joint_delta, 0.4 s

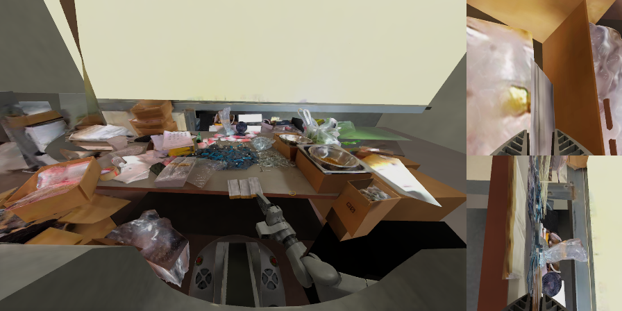R joints -80 -55 -69 -108 -38 -36 -41, 259 -109 29, 94 34 1, -1 -1 100, 6. L joints 128 22 -25 -112 -92 8 50, 25 585 -149, 38 42 -82, 92 -23 31, 18. Base. Camera -237 23 564, 86 0 -51, 0 -100 0

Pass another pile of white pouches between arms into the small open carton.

R500495470475455502518496 L556502436410449520547502 B500500500
